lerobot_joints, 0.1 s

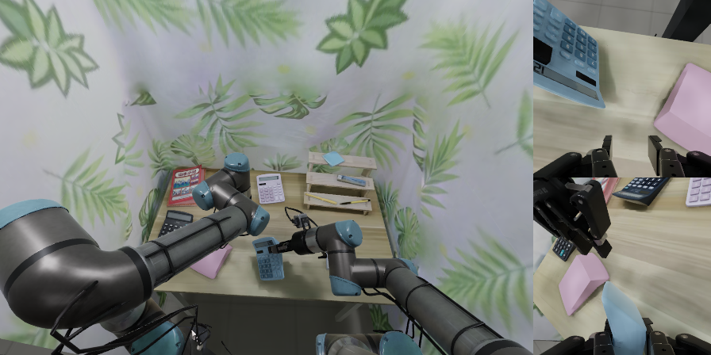R joints 92 -102 149 -150 -50 162, 313 12 129, 15 64 -75, 47 -72 -52, 31. L joints 53 -88 118 -113 -98 -44, 390 132 124, -19 -3 -98, -14 99 0, 41. Camera -65 48 986, 63 0 -77, 3 -100 2
{"right_j1.pos": 92.0, "right_j2.pos": -102.3, "right_j3.pos": 148.6, "right_j4.pos": -149.7, "right_j5.pos": -50.3, "right_j6.pos": 162.3, "right_grip.pos": 35, "left_j1.pos": 53.5, "left_j2.pos": -87.9, "left_j3.pos": 118.4, "left_j4.pos": -112.6, "left_j5.pos": -98.1, "left_j6.pos": -44.2, "left_grip.pos": 46}

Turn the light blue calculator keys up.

{"right_j1.pos": 84.0, "right_j2.pos": -88.7, "right_j3.pos": 148.1, "right_j4.pos": -143.0, "right_j5.pos": -38.9, "right_j6.pos": 162.8, "right_grip.pos": 0, "left_j1.pos": 53.5, "left_j2.pos": -87.9, "left_j3.pos": 118.4, "left_j4.pos": -112.6, "left_j5.pos": -98.1, "left_j6.pos": -44.2, "left_grip.pos": 46}
